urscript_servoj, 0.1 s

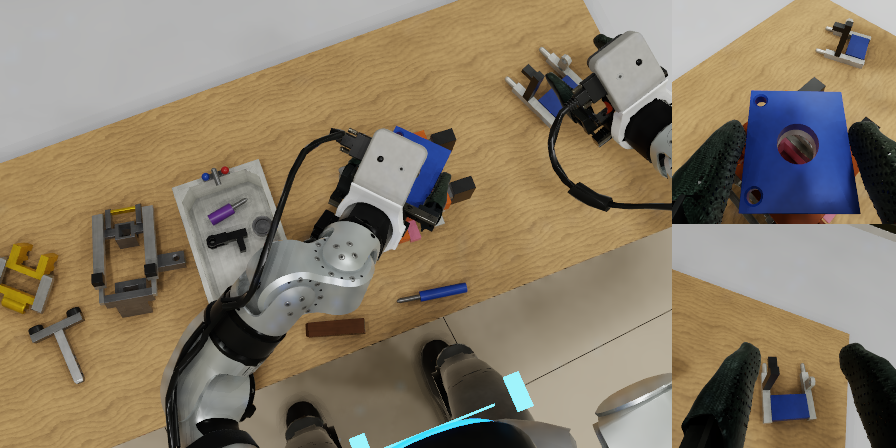R joints -3 -54 -26 -25 42 61 16, 336 -289 189, 89 10 -44, 22 -95 24, 48. L joints -64 21 -38 -8 -93 68 47, 307 -92 161, 53 -62 -58, -76 -65 1, 62. Camera 85 78 951, 24 -10 -97, -38 -92 0
servoj([-0.0539, -0.9471, -0.4483, -0.4414, 0.7292, 1.0677, 0.2802]) # right
rq_move(88) # right
servoj([-1.1204, 0.3593, -0.6635, -0.1477, -1.6253, 1.1802, 0.8272]) # left
rq_move(42) # left

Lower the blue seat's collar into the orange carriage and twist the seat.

servoj([-0.0278, -0.9413, -0.4985, -0.3852, 0.7892, 1.0531, 0.3793]) # right
servoj([-1.1204, 0.3593, -0.6632, -0.1469, -1.6252, 1.1806, 0.8272]) # left
rq_move(182) # left
